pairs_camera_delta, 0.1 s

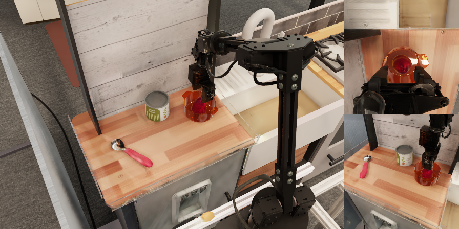R 75 -58 853, -1 65 76, 46 68 -57, 43. Camera 682, 0 -65 -76

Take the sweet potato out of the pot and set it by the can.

position x=-1 y=+17 z=+20 rotation rx=+0.1 ry=-0.1 rz=+0.0 grip=-2
